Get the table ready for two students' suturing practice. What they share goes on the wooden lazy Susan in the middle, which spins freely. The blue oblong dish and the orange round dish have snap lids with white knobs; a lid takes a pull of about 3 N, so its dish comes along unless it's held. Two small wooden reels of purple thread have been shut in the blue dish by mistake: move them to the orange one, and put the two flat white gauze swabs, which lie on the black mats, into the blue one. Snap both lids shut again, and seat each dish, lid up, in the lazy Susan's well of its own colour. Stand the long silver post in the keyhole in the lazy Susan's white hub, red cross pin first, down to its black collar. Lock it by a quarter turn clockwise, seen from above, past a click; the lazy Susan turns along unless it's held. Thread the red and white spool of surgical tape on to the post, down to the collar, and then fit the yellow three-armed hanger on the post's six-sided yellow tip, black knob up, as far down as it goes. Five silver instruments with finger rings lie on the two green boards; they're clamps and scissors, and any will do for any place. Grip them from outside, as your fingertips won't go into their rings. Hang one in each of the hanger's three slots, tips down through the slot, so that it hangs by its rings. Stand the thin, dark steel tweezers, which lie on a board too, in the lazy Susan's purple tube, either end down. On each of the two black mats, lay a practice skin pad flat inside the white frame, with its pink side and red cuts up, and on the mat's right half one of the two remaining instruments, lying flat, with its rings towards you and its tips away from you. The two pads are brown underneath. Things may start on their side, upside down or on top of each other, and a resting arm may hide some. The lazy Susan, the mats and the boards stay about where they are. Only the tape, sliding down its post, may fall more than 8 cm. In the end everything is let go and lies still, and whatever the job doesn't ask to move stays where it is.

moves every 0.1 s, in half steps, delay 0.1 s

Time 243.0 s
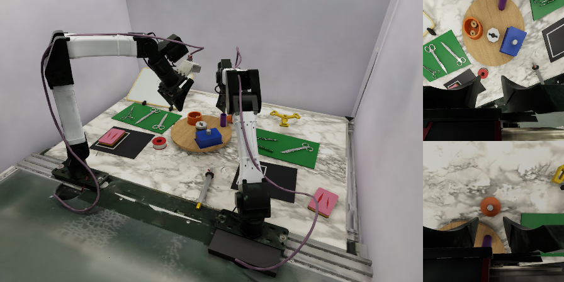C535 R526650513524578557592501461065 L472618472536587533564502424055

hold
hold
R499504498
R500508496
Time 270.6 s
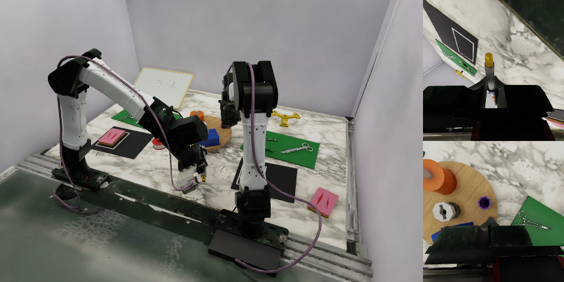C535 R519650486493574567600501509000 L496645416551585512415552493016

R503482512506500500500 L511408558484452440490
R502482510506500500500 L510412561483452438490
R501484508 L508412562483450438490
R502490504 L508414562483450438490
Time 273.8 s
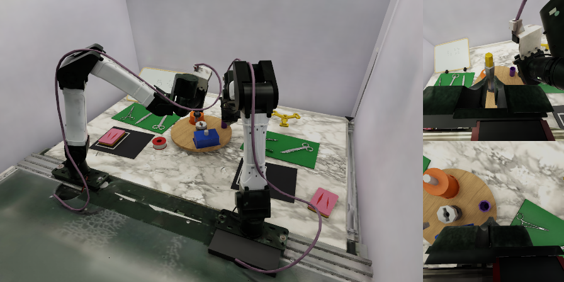C535 R520647488493572569600501509000 L493615484531513594592519467016

L495490535496470460490
L496484521500480468490
L496486510501486476490
L493484505502488480490
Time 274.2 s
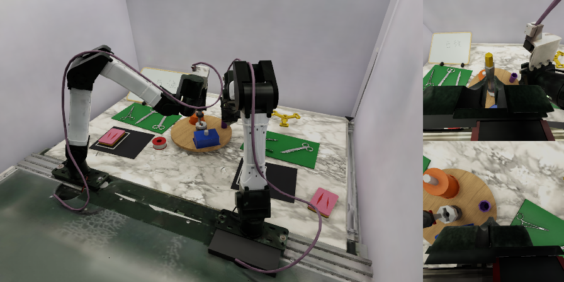C535 R520647488493572569600501509000 L492618489522513597597508477016

L493488503503490481490
L493490503504490483490
L493490503504492483490
L491490504504492483490
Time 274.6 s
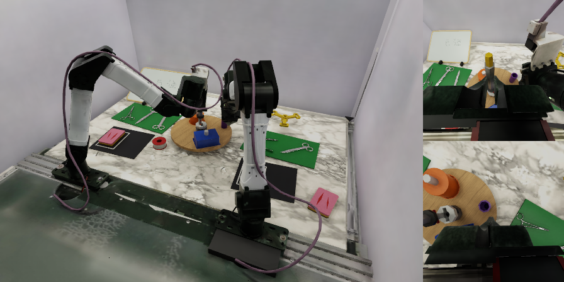C535 R520647488493572569600501509000 L493619489521513597597507478016

L492484501502492484490
L493478499503494486490
L493480499503494486490
L493480499504494488490
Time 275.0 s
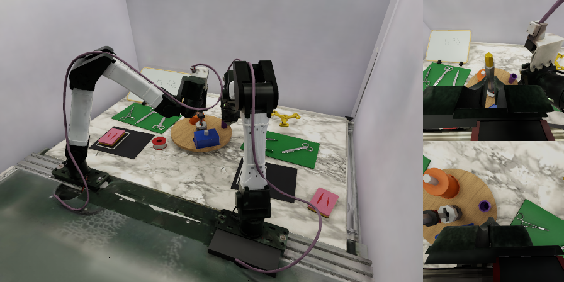C535 R520647488493572569600501509000 L493619490521512597597505478016

L493480499504494488490
L493480499504494488490
L493480499504494488490
L493480499504494488490
L493480499504494488490
L494484500502496490490
L494488500501498493490
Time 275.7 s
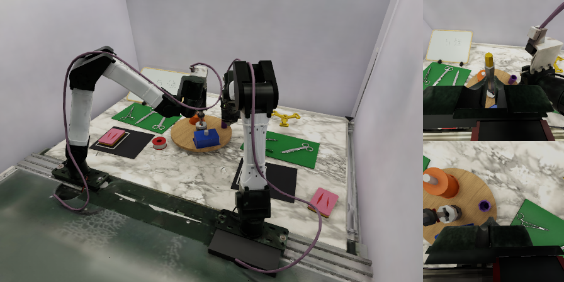C535 R520647487493572569600501509000 L492618490520511597598503480016

L494492500
L495494498
L497492497
L499488498
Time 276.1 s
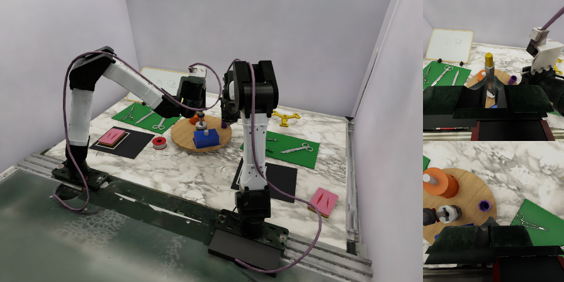C535 R520647487493572569600501509000 L492618490519510598598501481016

L500488500
L500492500
hold
L502504499
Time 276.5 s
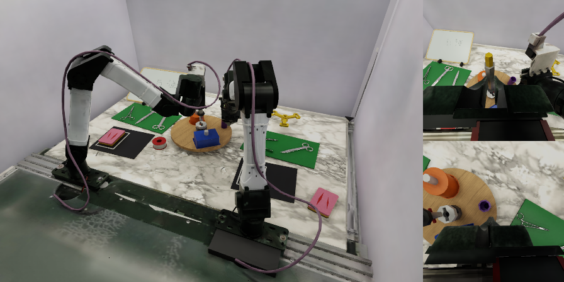C535 R520647487493572569600501509000 L491616490519510598598500481016

L502504499
L502504499
L502504499
L502504499
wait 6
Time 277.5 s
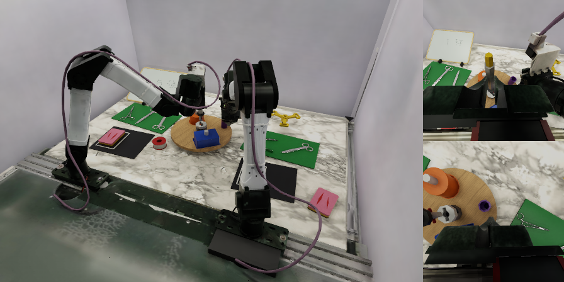C535 R520647487493572569600501509000 L491616490519510598598500481016

R491492504505486502500
R482486508513472505500
R478484505518460508500
R481482501523454508500
R490474496527450508500
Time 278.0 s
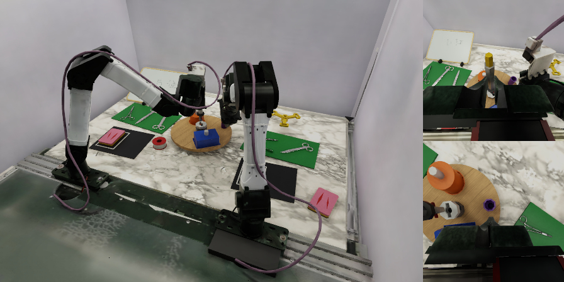C535 R518649487484570569598503520000 L491616490519510598598500481016

R491464493532446508500
R492454492535446507500
R494450492539450505500
R497460493535460505500
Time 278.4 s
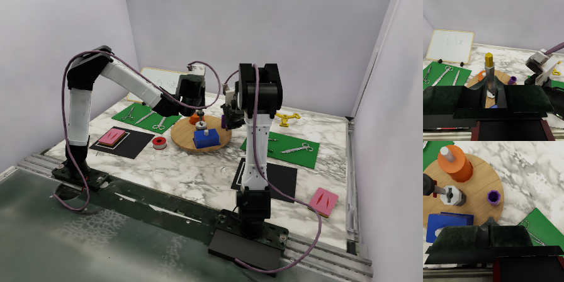C535 R518651483466564569591504541000 L491616490519510598598500481016

R499474492530468505500
R498492496523476503500
R497506499517484504500
R495502504512488504500
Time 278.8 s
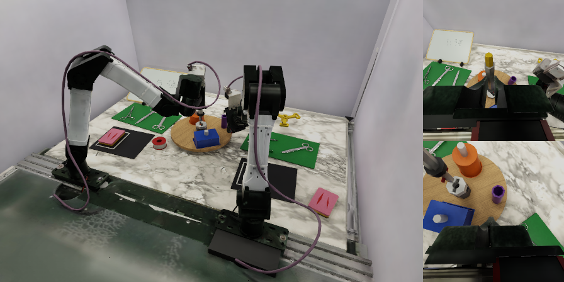C535 R519652481456557570585501553000 L491616490519510598598500481016

R495514504508492503500
R499524503
R500526500499498503500
R501528497
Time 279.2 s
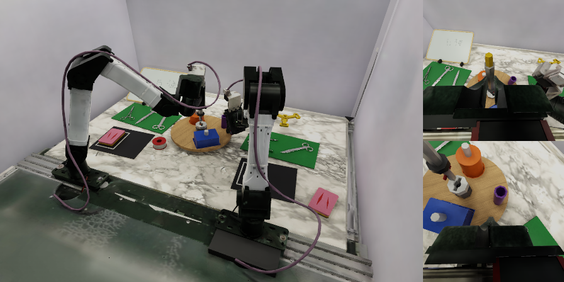C535 R518653481454554570583499555000 L491616490519510598598500481016

R502520499
R500524496
R501526493494498502500
R500530489491498504500
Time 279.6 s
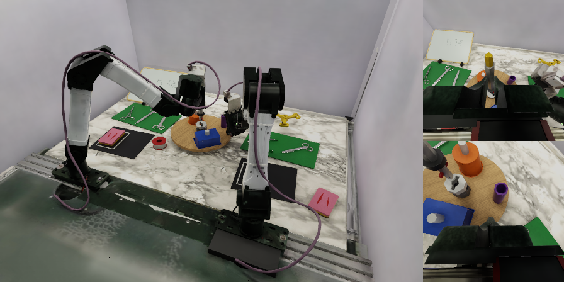C535 R518654482454552572583498555000 L491616490519510598598500481016

R500532485488498503500
R499528487488500503500
R499526487488500503500
R499524487488500503500
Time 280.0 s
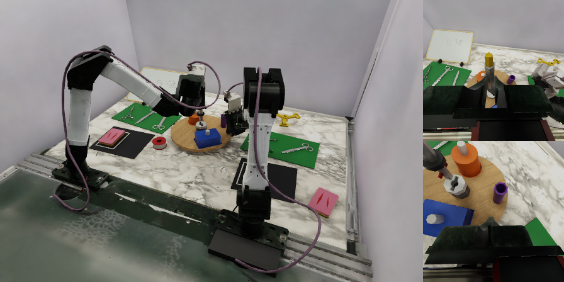C535 R518654483453551572583497556000 L491616490519510598598500481016

R499526487488500503500
R499526487488500503500
R499524487488500503500
R499524487488500503500
R499524487488500503500
R499524487488500503500
R499524487488500503500
R498524486488500503500
R498524484487500501500
R498522484489500500500
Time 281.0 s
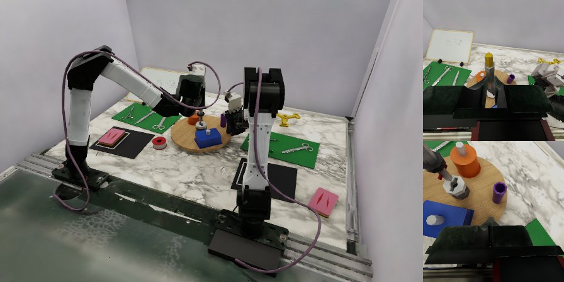C535 R519654483453551572583497556000 L491617490519510598598500481016

R498522484489502500500
R498522484489502500500
R498522484489502500500 L498504501499496498490
R500520485489502500500 L497508499497494497490
R502520484489502500500 L498514496497494499490
R502520484489502500500 L497520497498492501490
R500520485489502500500 L496522495498492501490
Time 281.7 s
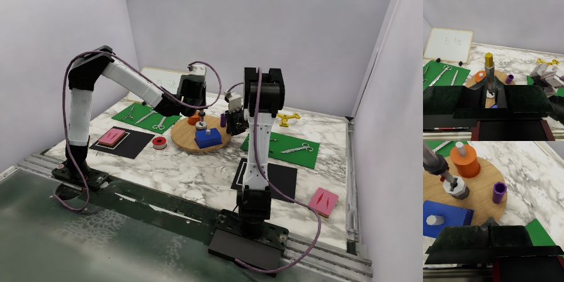C535 R519654483453551572583497556000 L492617490519511598598499481016

R499520483489502500500 L498520494498492501490
R499520483489502500500 L498512494498492501490
R500522485489502500500 L496502495
R500520485489502500500 L493498494
